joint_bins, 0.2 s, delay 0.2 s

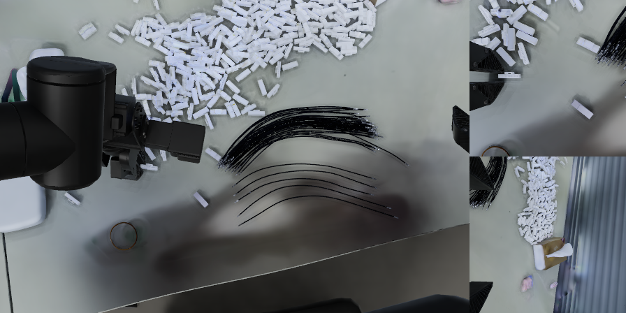R joints 25 -12 -32 -155 -3 71 41, 375 -338 213, 79 19 -58, 25 -97 2, 108. L joints -92 33 -125 -105 28 46 -37, 402 155 13, 0 0 -100, -95 30 0, 14. Camera 151 29 842, 28 -4 -96, -15 -99 0

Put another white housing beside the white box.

128 128 128 128 128 128 128 255 128 129 128 128 128 128 128 0
